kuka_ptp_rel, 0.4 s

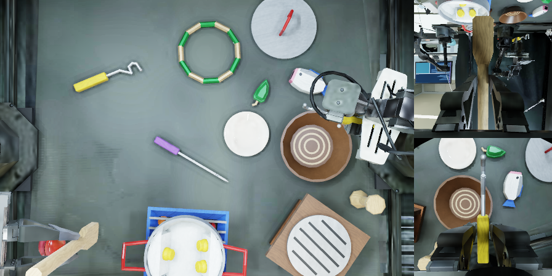R joints -17 -37 46 1 70 1, 51 -276 156, 4 17 -98, 96 -30 -1, 17. L joints -57 -40 41 66 55 -78, -137 184 321, -6 -94 -35, 100 -6 -1, 17. Camera -2 -3 844, 3 -1 -100, 0 -100 1

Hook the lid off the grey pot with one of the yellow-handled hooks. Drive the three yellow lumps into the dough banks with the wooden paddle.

R: PTP_REL {A1 19.06, A2 1.66, A3 -1.42, A4 -3.16, A5 0.60, A6 17.23}
R: GRIP(0.0)
L: GRIP(0.0)
